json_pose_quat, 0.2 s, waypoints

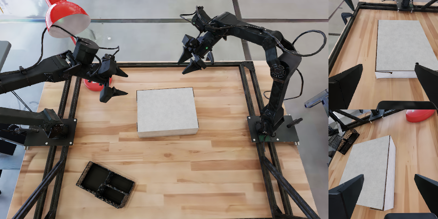R 231 -87 182, -40 68 -62, 90 16 -40, 79. L 144 150 192, 2 -80 -61, -100 -4 2, 79. Camera -253 8 834, 40 -2 -92, -2 -100 1
{"right": {"position": [0.231, -0.087, 0.182], "rotation": [0.424, -0.639, -0.632, -0.109], "gripper": 0.079}, "left": {"position": [0.144, 0.150, 0.192], "rotation": [0.314, 0.647, -0.620, 0.314], "gripper": 0.079}}

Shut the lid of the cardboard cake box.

{"done": true}
